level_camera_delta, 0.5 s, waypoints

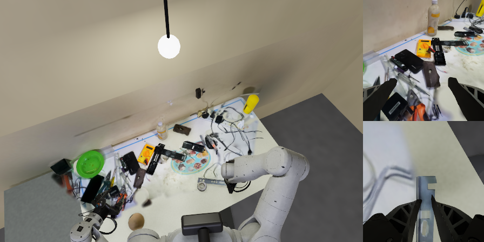R 279 1217 247, 15 99 -2, -14 1 -99, 21. L -354 1098 175, 28 57 77, 95 -2 -32, 82. Camera 1264, -1 88 48, 100 1 0

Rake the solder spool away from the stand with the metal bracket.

R498500492500499500479
